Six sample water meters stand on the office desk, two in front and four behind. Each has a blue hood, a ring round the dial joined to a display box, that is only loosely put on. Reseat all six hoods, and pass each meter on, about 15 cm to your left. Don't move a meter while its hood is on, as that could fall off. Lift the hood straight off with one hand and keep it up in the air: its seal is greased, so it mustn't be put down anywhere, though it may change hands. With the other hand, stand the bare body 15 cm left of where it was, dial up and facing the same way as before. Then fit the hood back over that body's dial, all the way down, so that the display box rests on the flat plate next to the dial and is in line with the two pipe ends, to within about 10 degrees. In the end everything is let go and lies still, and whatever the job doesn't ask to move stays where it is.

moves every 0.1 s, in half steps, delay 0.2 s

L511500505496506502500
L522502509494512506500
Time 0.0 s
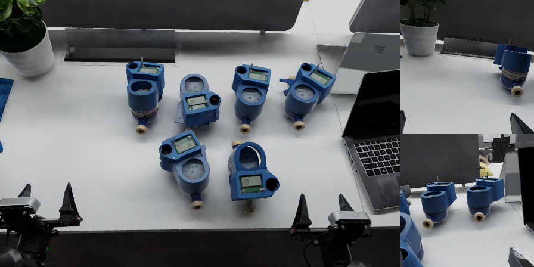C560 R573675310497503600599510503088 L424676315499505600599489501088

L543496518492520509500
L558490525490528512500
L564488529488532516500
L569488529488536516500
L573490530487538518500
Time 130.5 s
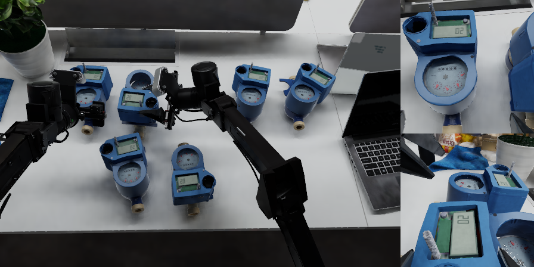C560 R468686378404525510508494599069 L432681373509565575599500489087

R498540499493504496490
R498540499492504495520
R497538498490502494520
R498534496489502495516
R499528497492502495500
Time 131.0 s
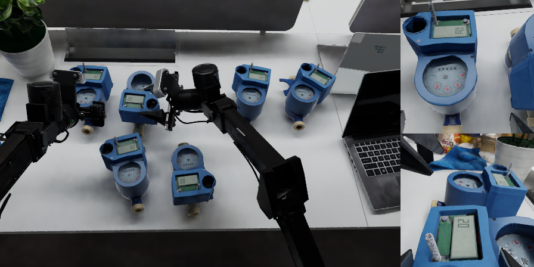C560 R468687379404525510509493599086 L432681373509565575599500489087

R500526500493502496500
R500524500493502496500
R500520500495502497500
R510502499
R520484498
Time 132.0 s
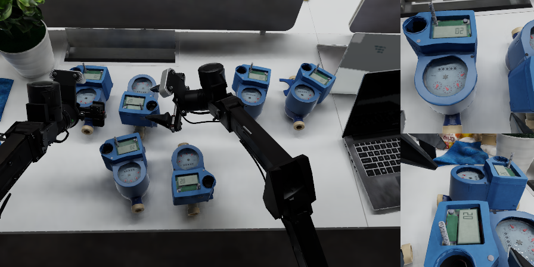C560 R476684378404528510510498599087 L432681373509565575599500489087

R509488494
R500494496
R500494496
R500492496
R500492496
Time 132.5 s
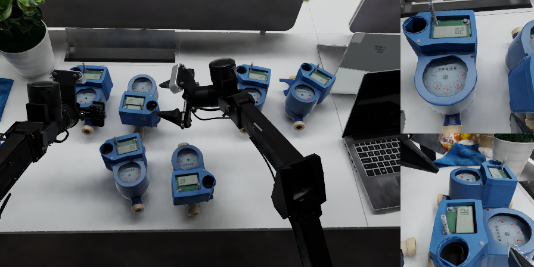C560 R479682377404528510510498599087 L432681373509565575599500489087

R501492498
R501494498
hold
hold
hold
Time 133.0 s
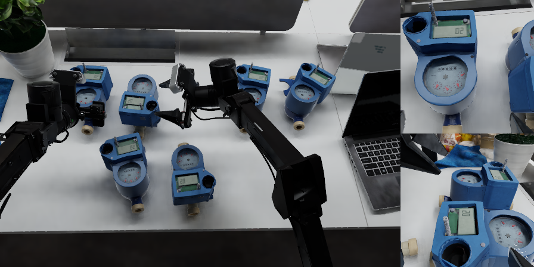C560 R479681377404527510509497600087 L432681373509565575599500489087

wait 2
R509500501498508499500
R517500503498514499500
R531496510500526500500
R541496514500534500500
R549496517498542499500
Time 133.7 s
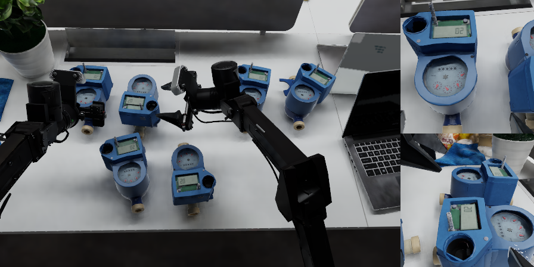C560 R482682375405528515515499599087 L432681373509565575599500489087

R550494518498544499500
R552494519498546499500
R556496519498546499500
R556496519498546499500
R558496518498546499500
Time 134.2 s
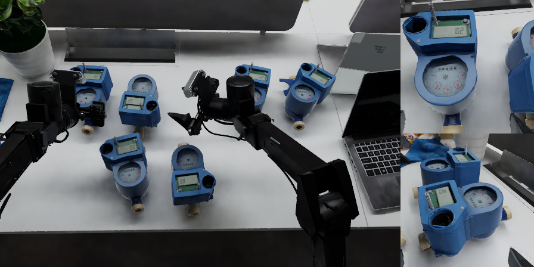C560 R493682376415532543545501589087 L432681373509565575599500489087

R558496518498546499500
R558496518498548499500
R557498515497548501500
R556498512497546501500
R556498512498546499500
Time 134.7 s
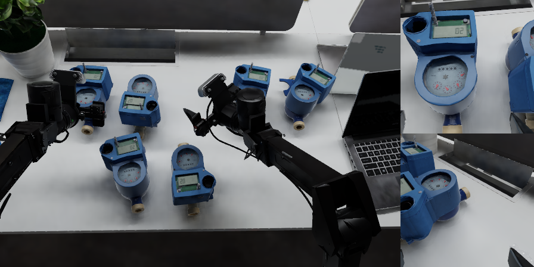C560 R506682378435535568573502569087 L432681373509565575599500489087

R558498513498546499500
R558498513498546499500
R561498512497546501500
R560498510497546501500
R561502508496548500500
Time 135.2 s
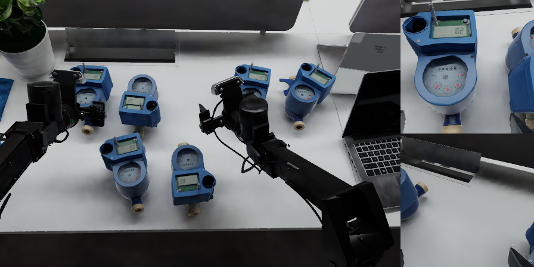C560 R519682379461538584591502541087 L432681373509565575599500489087

R561504505496548500500
R562506506495548497500
R561504505497546498500
R556502505497542498500
R542498505498532499500
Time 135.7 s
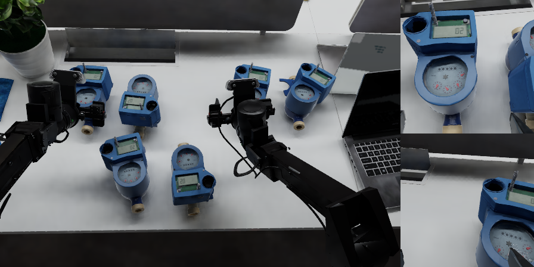C560 R532683380492542590600501509087 L432681373509565575599500489087

R535498505500526500500
R531500503500524500500
R528502504498522499500
R526502504498520499500
R519506503498516499500
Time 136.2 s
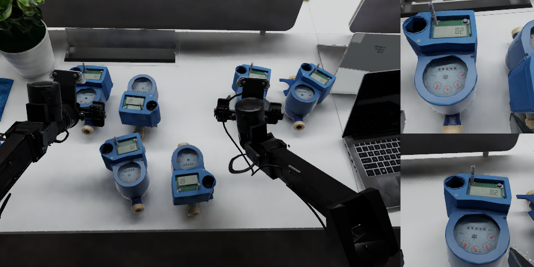C560 R539682380508544590600500490087 L432681373509565575599500489087

R519508503498516499500
R519506503499516497500
R521504504501518498500
R517504503501514498500
R511506502501508498500
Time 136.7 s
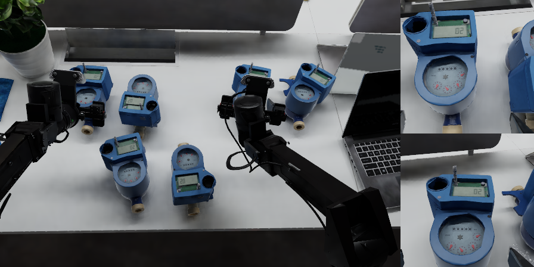C560 R542682380517544588598500481087 L432681373509565575599500489087

R505504503
R505504503
R505504503
R505504503
R503502502
hold
